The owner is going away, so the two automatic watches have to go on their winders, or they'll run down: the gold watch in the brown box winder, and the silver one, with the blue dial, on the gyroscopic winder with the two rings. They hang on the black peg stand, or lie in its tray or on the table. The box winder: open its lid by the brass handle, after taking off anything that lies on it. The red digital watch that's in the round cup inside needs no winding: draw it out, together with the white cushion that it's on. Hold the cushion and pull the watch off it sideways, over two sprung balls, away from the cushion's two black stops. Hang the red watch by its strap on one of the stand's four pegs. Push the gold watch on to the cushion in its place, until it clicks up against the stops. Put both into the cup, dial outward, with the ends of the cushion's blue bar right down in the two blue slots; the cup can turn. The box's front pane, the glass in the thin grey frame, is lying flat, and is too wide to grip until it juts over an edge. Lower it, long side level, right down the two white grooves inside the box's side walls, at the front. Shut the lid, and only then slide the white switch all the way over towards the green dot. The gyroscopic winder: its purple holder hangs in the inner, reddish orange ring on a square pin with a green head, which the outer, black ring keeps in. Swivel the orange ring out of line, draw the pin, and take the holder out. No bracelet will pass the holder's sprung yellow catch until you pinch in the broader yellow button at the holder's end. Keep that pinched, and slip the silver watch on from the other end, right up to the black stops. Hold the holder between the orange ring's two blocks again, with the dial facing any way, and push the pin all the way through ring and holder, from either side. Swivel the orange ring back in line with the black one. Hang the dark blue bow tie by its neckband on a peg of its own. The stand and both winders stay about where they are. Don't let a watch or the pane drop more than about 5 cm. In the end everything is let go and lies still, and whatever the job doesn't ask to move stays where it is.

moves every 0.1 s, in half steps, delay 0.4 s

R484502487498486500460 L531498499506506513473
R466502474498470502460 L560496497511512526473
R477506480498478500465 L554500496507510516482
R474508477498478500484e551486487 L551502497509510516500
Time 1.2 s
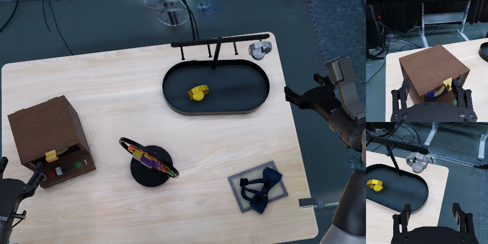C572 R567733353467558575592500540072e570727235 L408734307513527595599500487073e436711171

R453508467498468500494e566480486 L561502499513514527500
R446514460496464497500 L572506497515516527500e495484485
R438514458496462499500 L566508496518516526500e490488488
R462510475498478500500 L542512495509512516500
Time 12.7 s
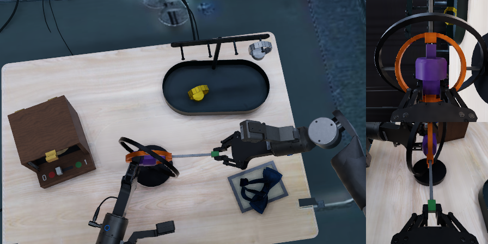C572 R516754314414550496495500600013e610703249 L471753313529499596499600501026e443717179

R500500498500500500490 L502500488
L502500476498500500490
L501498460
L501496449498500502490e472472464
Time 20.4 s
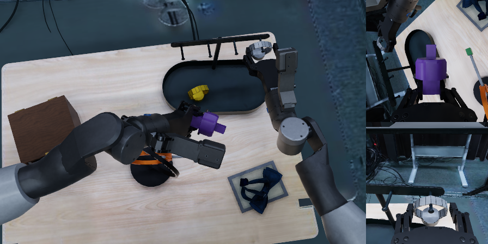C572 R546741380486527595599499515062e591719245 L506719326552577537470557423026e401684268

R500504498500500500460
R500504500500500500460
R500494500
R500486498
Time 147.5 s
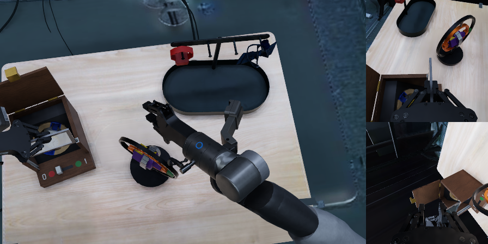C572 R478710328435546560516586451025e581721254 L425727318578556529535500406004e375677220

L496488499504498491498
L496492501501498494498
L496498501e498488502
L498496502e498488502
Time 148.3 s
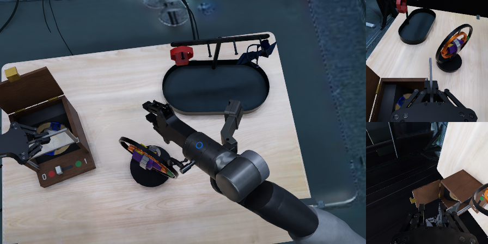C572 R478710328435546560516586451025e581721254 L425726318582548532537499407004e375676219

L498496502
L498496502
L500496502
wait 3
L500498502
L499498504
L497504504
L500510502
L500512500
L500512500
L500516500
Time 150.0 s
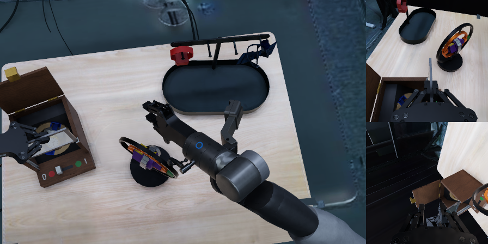C572 R478710328435546560516586451025e581721254 L425726318582548532537499407004e375676219

L500512502
L500514502
L500516502
L500516502
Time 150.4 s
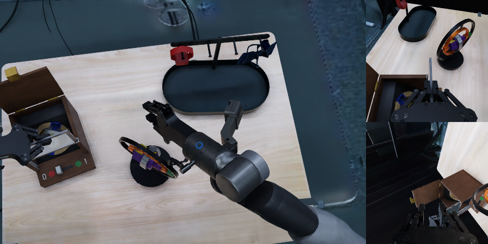C572 R478710328435546560516586451025e581721254 L425730318582548532537499407004e375676220

L500516502
L500516502
L500516500
L500516500
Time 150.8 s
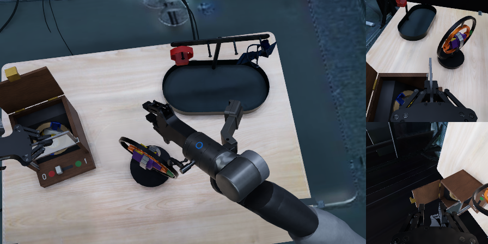C572 R478710328435546560516586451025e581721254 L425732318582548532536499407004e376677221

L500518502
L500516502
L498516502e499496506
L498518500e499496506
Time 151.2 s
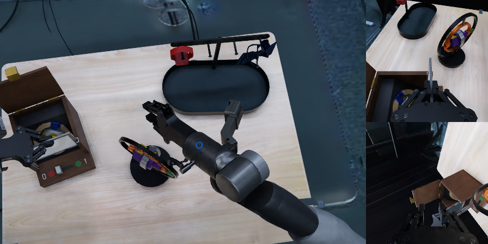C572 R478710328435546560516586451025e581721254 L425734318582548532536499407004e376678221

L498514502
L500514502
L500516502
L500514502
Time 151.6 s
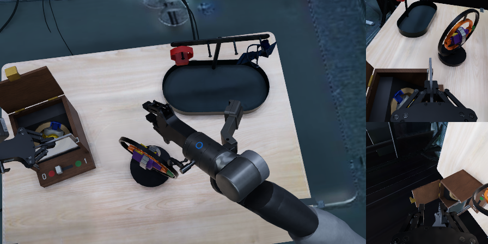C572 R478710328435546560516586451025e581721254 L425737318582548532537499407004e376679222

L500514502
L500516502
L498516502
L498518502
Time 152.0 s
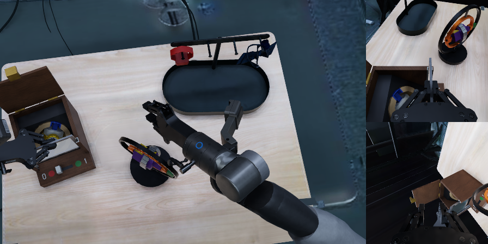C572 R478710328435546560516586451025e581721254 L425740318582548532536499407004e376680223

L498518502
L500516502
L500516500e499496506
L498518500e499496506
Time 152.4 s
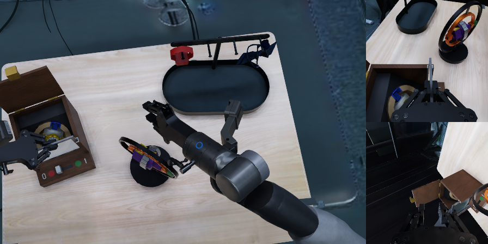C572 R478710328435546560516586451025e581721254 L425743318582548532536499407004e377681223

L498514500
L498514502
L498516502
L498516502
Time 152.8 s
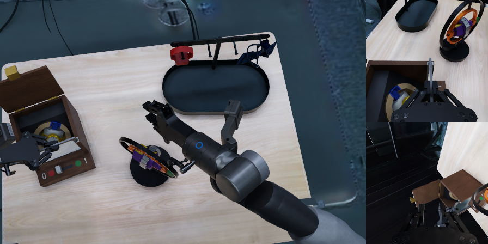C572 R478710328435546560516586451025e581721254 L425746318582548532537499407004e377682224

L498516502
L498518502
L498516502
L498510500
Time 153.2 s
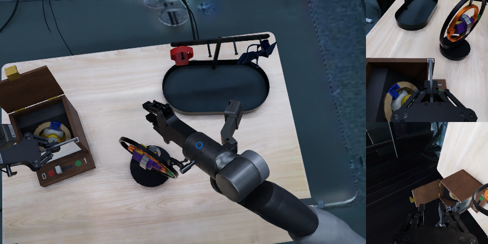C572 R478710328435546560516586451025e581721254 L425748318582548532537499407004e378683225

L498506500
L498506502
L498506502
L498506502
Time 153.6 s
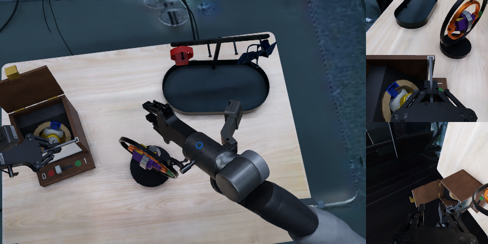C572 R478710328435546560516586451025e581721254 L425750318582548532536499407004e378684226

L498506502
L498506500
L498506500
L498506502500498500520
L498506502500498500520
L498506500500498502515
L500506498
L503504496
L503504496
L501504496
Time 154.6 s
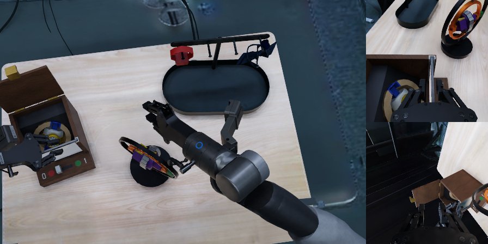C572 R478710328435546560516586451025e581721254 L424750319582547533537500407021e378684226

L489480492
L478456488
L487448504500492498524
L504454521503482496524
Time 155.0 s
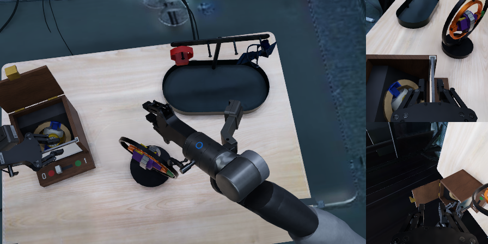C572 R478710328435546560516586451025e581721254 L424750319581548533537500407022e378683225

L522464535505474495516
L529472540503468494500
L532474536503466494500
L528472534503466496500
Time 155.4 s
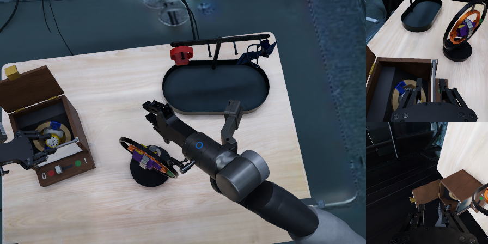C572 R478710328435546560516586451025e581721254 L422742320580547537542500409036e376679222

L525474529502466498500
L524472527502466498500
L516472521502468498500
L513472519502468500500
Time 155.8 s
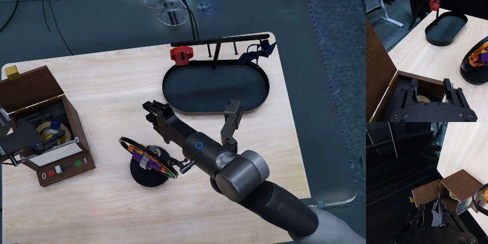C572 R478710328435546560516586451025e581721254 L426735329570542558563501423045e375674218

L507474516502466500500
L508472514502466500500
L502472511502466500500
L499470508504466501500
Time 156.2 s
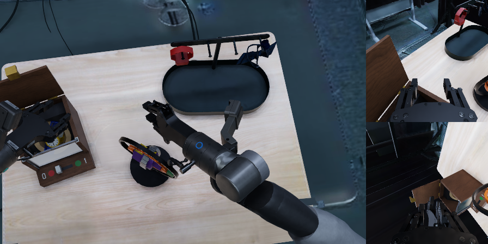C572 R478710328435546560516586451025e581721254 L428729336553540575581503442045e374670215

L493472507504466501500
L491474506502466500500
L487472506502466500500
L485468505504466501500
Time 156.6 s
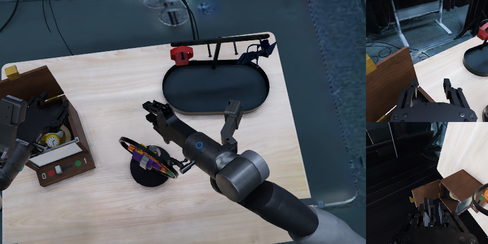C572 R478710328435546560516586451025e581721254 L427723340530538587594504466045e374668215

L479468506506466499500e512550510
L477468506507466497500e516556513
L469474504505466497500
L466474506503466496500
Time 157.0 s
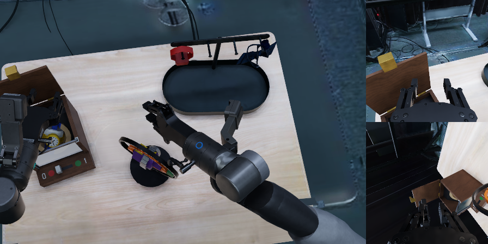C572 R478710328435546560516586451025e581721254 L422717341505537593600506492045e374672216

L472478509503474496500
L484484507505484497500
L485490505502488498500
L487492504500490498500
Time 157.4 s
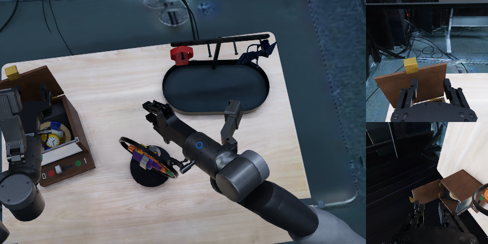C572 R478710328435546560516586451025e581721254 L415712342481534592598505518045e377681219

L487492504500490498500
L487492504502490498500
L487494504502492498500
L491496503
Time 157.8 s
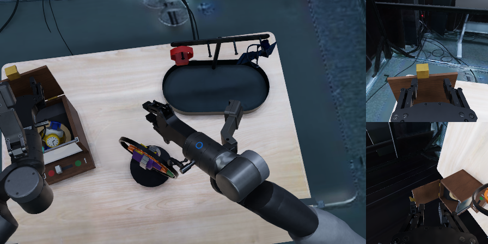C572 R478710328435546560516586451025e581721254 L411709344471533590595503530045e379687222

L495498503e506514501
L500498502e506514499
L500504498
hold
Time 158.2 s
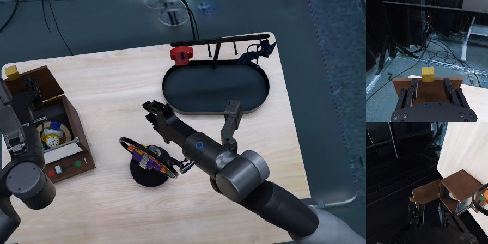C572 R478710328435546560516586451025e581721254 L409708344466533588593502535045e380689224

hold
hold
hold
hold
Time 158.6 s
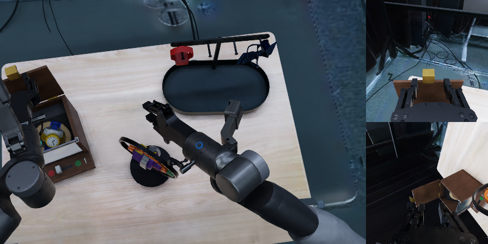C572 R478710328435546560516586451025e581721254 L408707344465533588593502536045e381690224

hold
L497504504
L495506507
L492510509
L492510509498498498500
L488514522
L485516538
L486514534
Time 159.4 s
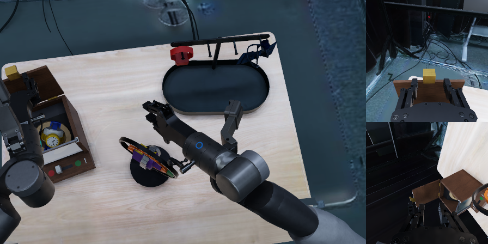C572 R478710328435546560516586451025e581721254 L407708345465532588593502536045e381690224

L489510525
L494504513
L499502506e506510499
L502502502500500500495e504510499
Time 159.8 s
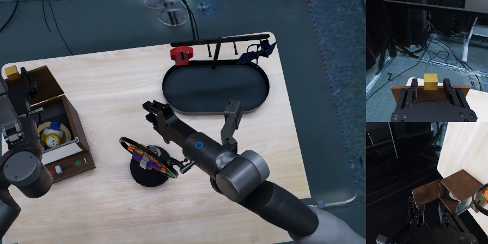C572 R478710328435546560516586451025e581721254 L405711350465533588593501537045e382692226

L500504500500500500495
L498502500500500500494
L498502500500500500494
L498502502500500500494
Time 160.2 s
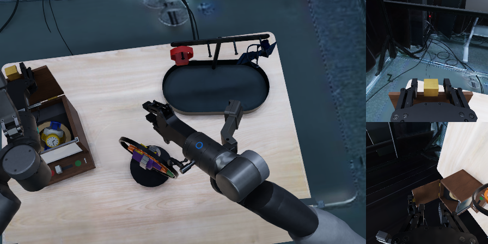C572 R478710328435546560516586451025e581721254 L404711352465533588593501537045e383694227

L498502502500500500494
L498502500500500500494
L498502500500500500494
L498502500500500500494
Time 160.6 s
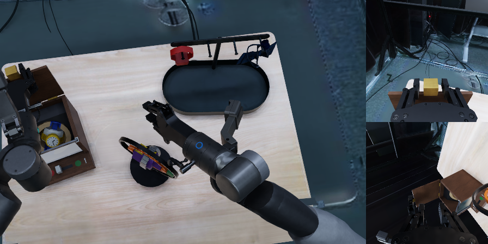C572 R478710328435546560516586451025e581721254 L404711352465533588593501536037e384694227

L500500500500500500494
L500500500500500500494
L500500500500500500494
L500500500500500500494
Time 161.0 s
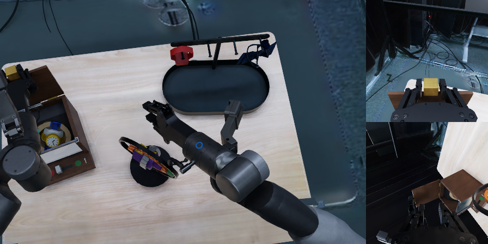C572 R478710328435546560516586451025e581721254 L404712352465533588593501536030e383694227

L498500500500500500495
L498500500500500500495
L504498489502500502507
L509496475504500503500
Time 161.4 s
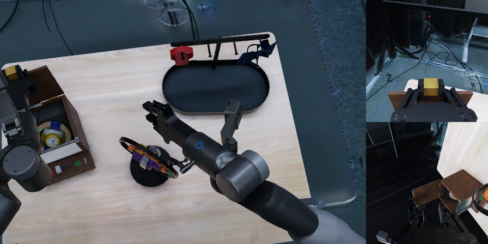C572 R478710328435546560516586451025e581721254 L404712352465533588593501536024e383694227

L516496454508500503500
L523498441511500504500
L526508434511500506500
L527516430511500506500e501502451
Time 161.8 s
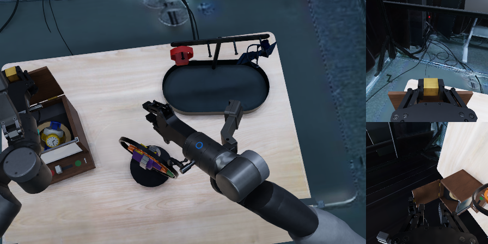C572 R478710328435546560516586451025e581721254 L405711352465532588593501536024e383694226

L519516453506500503500e504508464
L518524455502500500500
L522530447504500501500
L516528456
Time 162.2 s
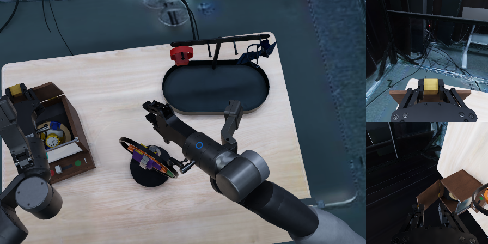C572 R478710328435546560516586451025e581721254 L409710341464524590593501537024e381691219

L516536458e510510467
L519546451e515516460
L515540460
L513546464
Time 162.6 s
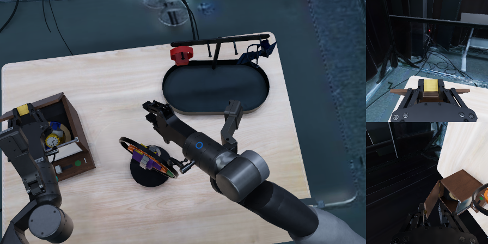C572 R478710328435546560516586451025e581721254 L413714330464518591593501537024e382692212

L513556460
L512548468e520520467
L509556471e527526462
L509562473
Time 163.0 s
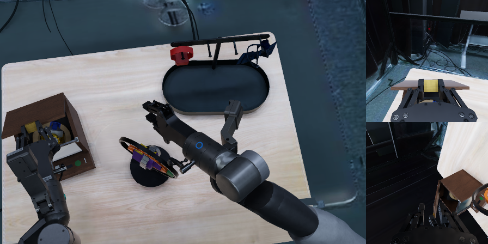C572 R478710328435546560516586451025e581721254 L416720323464518592593501537024e384694206

L506556477
L503550484492500499500
L502546488490500498500e520514477
L502544488491500496500e523518476
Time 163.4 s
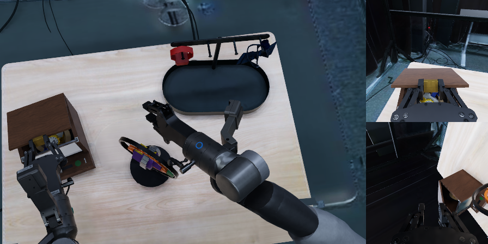C572 R478710328435546560516586451025e581721254 L418728317464517592593501537024e387697201

L500536490492498497500
L499524494
L499522496
L499522496496500499500
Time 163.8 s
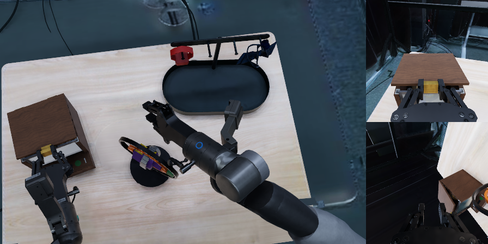C572 R478710328435546560516586451025e581721254 L419737314465522591593501536024e390700198

L499522496
L498520498e515510486
L498520498496500499500e517510485
L499522496
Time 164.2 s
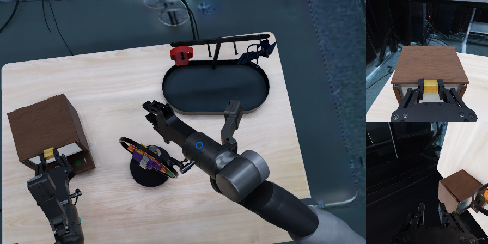C572 R478710328435546560516586451025e581721254 L420741313464524590593500537024e393701196

L499520496
L499520496
L499518494
L499516494
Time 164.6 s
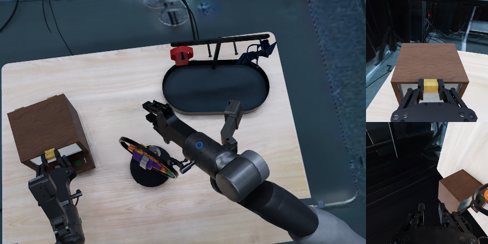C572 R478710328435546560516586451025e581721254 L420743313465525590593500536024e394703194

L499516494
L499516494
L499516494
L499516494
L499516494
L499516494496500501522
L499516494496500501522
L500508498496500499516
L500506498
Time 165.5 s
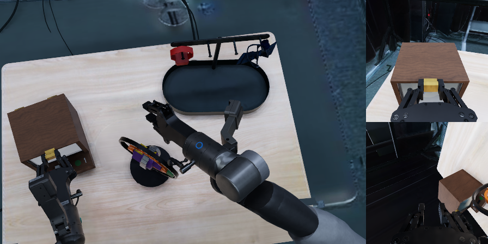C572 R478710328435546560516586451025e581721254 L420744313465525590593500536024e395703194

hold
hold
hold
L509498471496500499500
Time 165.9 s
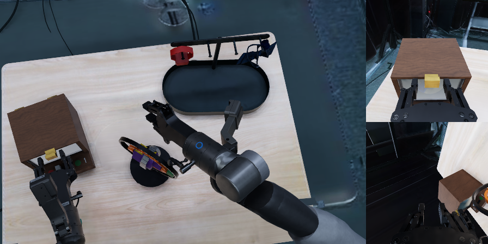C572 R478710328435546560516586451025e581721254 L420746312465527590593501536045e395703194

L520496445494500499500
L520500455494500497500
L511528475481500492481e508496481
L502548488470500488481e506500489
L497548493470498486487
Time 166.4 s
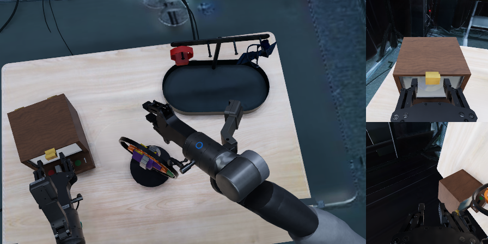C572 R478710328435546560516586451025e581721254 L420745309464528589593501537045e394702193

L494538497475500489500
L496528501483500493500
L493522503487500496500
L493520503489500496500
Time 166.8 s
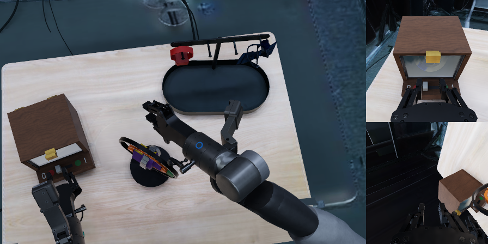C572 R478710328435546560516586451025e581721254 L422752303467544583593501537029e394700190

L491516504491500496500
L493514505492500499500e506508501
L493512505492500499500e508510499
L495514503492498497500
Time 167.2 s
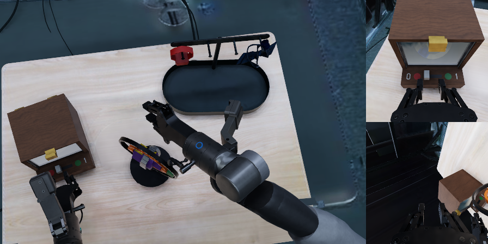C572 R478710328435546560516586451025e581721254 L422758302469556577593501537027e394700191

L493514503492498497500
L495512503
L495504503
hold
